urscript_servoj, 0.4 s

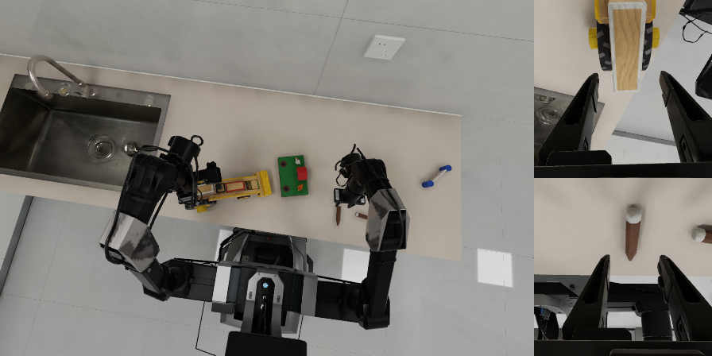R joints 13 146 -114 80 3 12, 336 -248 65, -35 -1 -94, 2 -100 1, 39. L joints -14 117 -117 87 -1 56, 313 261 237, 0 -2 -100, -94 -34 1, 47. Camera 239 20 950, 18 3 -98, 13 -99 -1
servoj([0.2296, 2.5421, -1.9951, 1.3923, 0.0594, 0.2055]) # right
rq_move(160) # right
servoj([-0.2437, 2.0493, -2.0444, 1.5240, -0.0171, 0.9859]) # left
rq_move(140) # left

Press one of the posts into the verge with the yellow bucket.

servoj([0.2312, 2.5430, -1.8508, 1.2430, 0.0612, 0.2059]) # right
rq_move(161) # right
servoj([-0.2451, 2.0509, -2.0444, 1.5240, -0.0171, 0.9859]) # left
rq_move(138) # left
